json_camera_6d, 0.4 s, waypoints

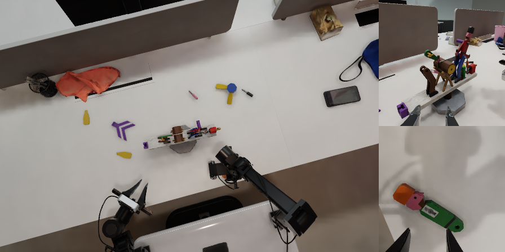R 177 178 1280, -2 15 99, -13 -98 14, 35. L -175 220 1122, 51 -84 17, 86 50 -9, 24. Camera 1353, 0 -16 -99
{"right": {"position": [0.177, 0.178, 1.280], "rotation": [-0.992, 0.123, -0.040, -0.127, -0.982, 0.142], "gripper": 0.035}, "left": {"position": [-0.175, 0.220, 1.122], "rotation": [0.008, -0.191, -0.982, 0.859, 0.504, -0.092], "gripper": 0.024}}

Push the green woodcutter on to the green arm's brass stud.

{"right": {"position": [0.185, 0.172, 1.285], "rotation": [-0.701, 0.708, 0.081, -0.706, -0.706, 0.062], "gripper": 0.036}, "left": {"position": [-0.175, 0.220, 1.122], "rotation": [0.008, -0.191, -0.982, 0.859, 0.504, -0.091], "gripper": 0.025}}
